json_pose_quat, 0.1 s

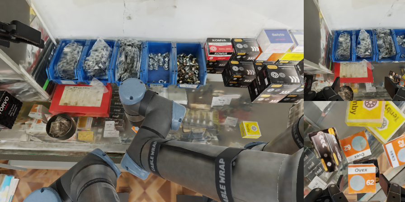R 302 55 34, 0 -1 -100, -71 -71 1, 73. L 376 321 432, 48 -3 -87, -4 -100 1, 88. Camera 58 -10 734, 48 2 -88, 3 -100 -1
{"right": {"position": [0.302, 0.055, 0.034], "rotation": [0.003, 0.924, -0.383, 0.000], "gripper": 0.073}, "left": {"position": [0.376, 0.321, 0.432], "rotation": [0.010, 0.968, -0.017, 0.250], "gripper": 0.088}}

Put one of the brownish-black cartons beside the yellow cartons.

{"right": {"position": [0.302, 0.055, 0.028], "gripper": 0.032}}
